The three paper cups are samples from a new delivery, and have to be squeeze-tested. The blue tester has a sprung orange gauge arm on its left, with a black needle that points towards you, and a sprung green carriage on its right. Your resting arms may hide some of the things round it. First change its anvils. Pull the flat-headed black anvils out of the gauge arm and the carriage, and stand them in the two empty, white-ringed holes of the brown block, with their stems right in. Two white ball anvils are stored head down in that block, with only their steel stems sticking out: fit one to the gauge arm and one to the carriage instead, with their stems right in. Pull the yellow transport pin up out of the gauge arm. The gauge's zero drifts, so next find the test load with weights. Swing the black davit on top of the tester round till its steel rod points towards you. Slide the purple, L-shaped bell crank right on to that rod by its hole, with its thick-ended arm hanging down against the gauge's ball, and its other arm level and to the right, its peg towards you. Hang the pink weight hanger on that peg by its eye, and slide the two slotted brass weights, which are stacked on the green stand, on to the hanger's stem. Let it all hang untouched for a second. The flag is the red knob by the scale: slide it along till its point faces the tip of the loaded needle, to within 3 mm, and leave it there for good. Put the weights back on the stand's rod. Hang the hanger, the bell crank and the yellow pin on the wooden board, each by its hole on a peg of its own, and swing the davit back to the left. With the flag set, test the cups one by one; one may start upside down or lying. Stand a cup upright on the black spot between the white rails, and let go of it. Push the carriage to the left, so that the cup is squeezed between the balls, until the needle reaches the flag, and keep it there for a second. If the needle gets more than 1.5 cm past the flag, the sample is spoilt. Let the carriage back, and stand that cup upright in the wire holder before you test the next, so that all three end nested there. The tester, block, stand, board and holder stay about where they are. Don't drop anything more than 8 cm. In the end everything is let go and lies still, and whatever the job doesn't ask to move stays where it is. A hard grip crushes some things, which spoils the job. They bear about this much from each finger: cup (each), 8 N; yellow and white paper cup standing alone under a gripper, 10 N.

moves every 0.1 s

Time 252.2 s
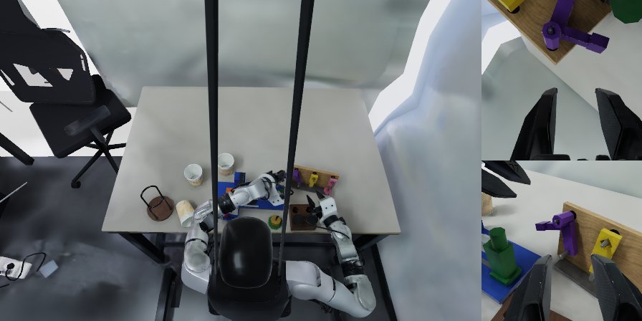C559 R558732356460520589590488543028e578714269 L533730376555554564428569503031e467714328

R483495496501486495493 L476487501494495485500
R478494496501483493493 L471487501493494483500
R483496497500486494500 L475490502494495487500
R483498496500486494500 L476487501495495485500
R479497495500484493500 L471489501494494483500
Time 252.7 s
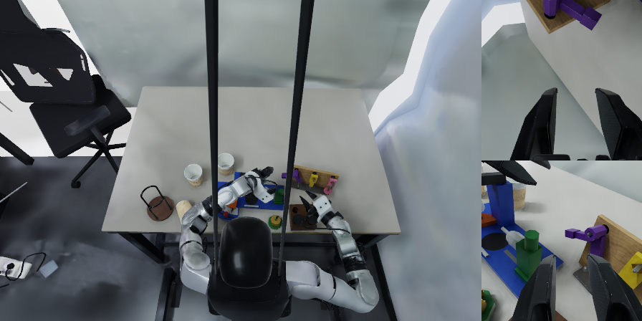C559 R549730354443524579577480561021e580712272 L522726376560550563442581490031e457718325

R474496496500481489490 L461489501492492480500
R473498496499480488490 L460487500492492479500
R472499496499480488492 L460487498492493479500
R473501496498481487500 L460488497492493478500
R473503497498482486500 L460489496492493479500
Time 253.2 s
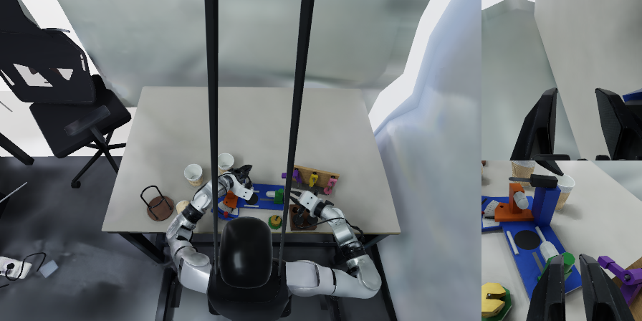C559 R537727353427536559549468581009e581707281 L504724377565541564470591472031e445723317

R473504497498483485500e498496526 L460490495492492479500
R473506498497484484500 L459491494492492479500
R473507499497485483500 L459493492493492479500
R472508500497486482490 L458494491493492479500
R472510501497486481490 L458494490493492480500
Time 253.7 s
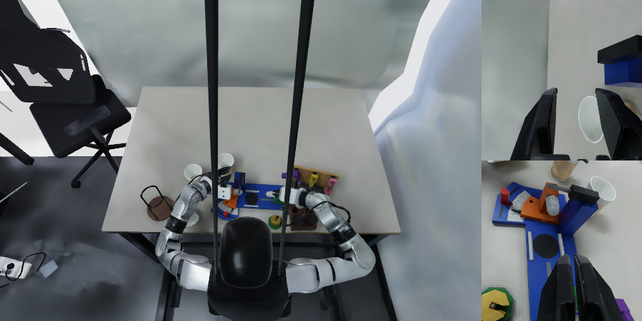C559 R523726354425554539518460590000e580705295 L487723375567531567502590456031e437727306

R472511503497488480500 L458495489493493480500
R473513505497489479500 L457497488493493480500
R484512503497494485500 L470498492496495487500
R486511505498496486500 L472498492496495488500
R486508508499497486500 L473501491495495489500
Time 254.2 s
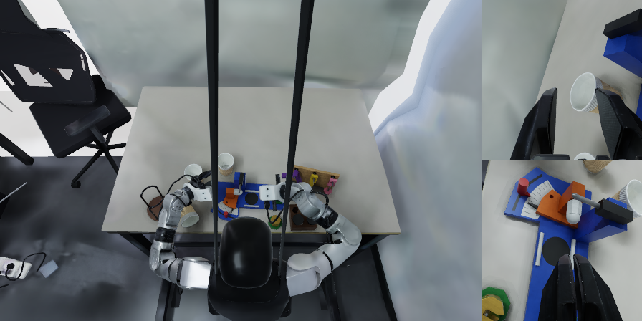C559 R512729354435572526493461592000e573703310 L473723371568522570526582449031e434728297

R481504509501496486500 L470504489494494488500
R487508510500498487500 L475503490496495490500
R490507510500499489500 L480503490497496492500
R492505510500500492500 L484503491497497494500e495497487
R494503509501500494500 L486503492497498495500e495497489
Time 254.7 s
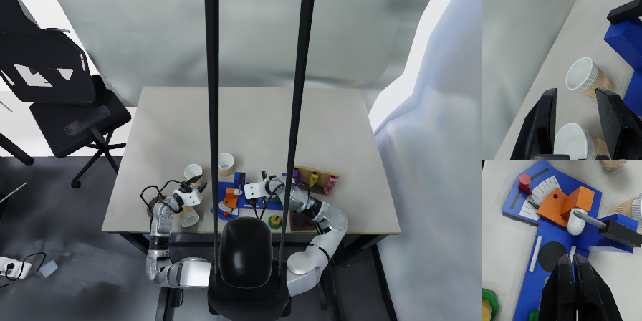C559 R505732357446581521481464591000e564701320 L464725368566518573539574446031e432729291

R494501509501500495500 L488503493498498496500
R494499508502500495500 L489503494498498496500
R494499508502500495500 L490504494498499497500
R494499508502500495500 L490504494497499497500
R494499508502500496500 L491504494498499497500
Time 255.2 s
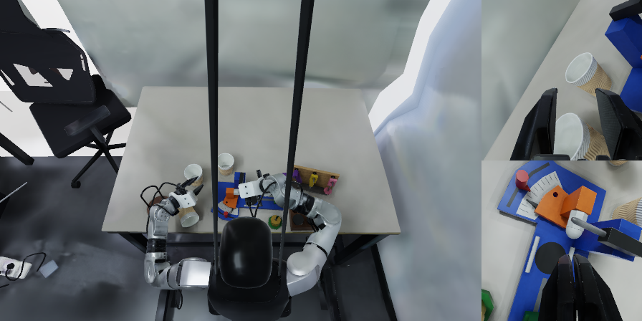C559 R503733358451585520477465591000e560700322 L460725367566516574544571445031e432729289

R497498507 L493503495498499498500
R499497506 L495502496
R499495505 L496502496
R498495505 L497503497
R498494505 L497503497
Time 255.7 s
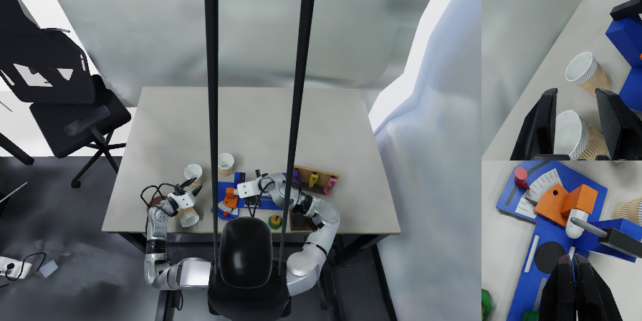C559 R502734359453586520477465591000e559699323 L460726366566515574546570445031e432729288

R498494505 L497503497
R499496504 L498502497
R500498502
hold
hold
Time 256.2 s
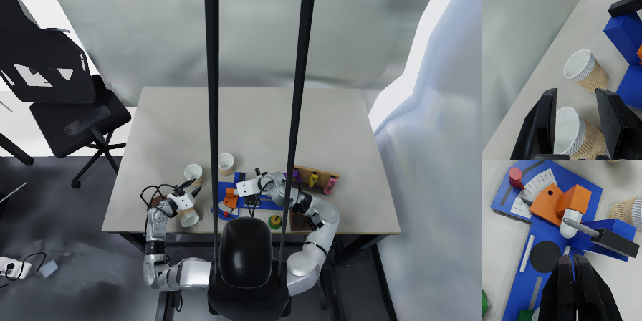C559 R502733360453585522477464591000e558699324 L459726366565516574546569444031e431729287

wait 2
R492511504
R484523507
R478522507
R477514504
R476505505
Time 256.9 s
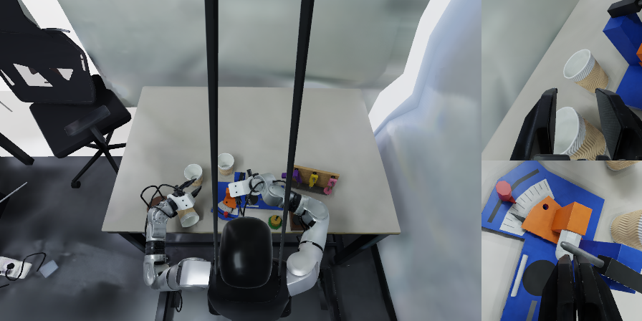C559 R494738362453585521477465591000e551702326 L459726366565516574546569444031e431729287

R474501507
R476501511
R478501515
R481501519
R485501519
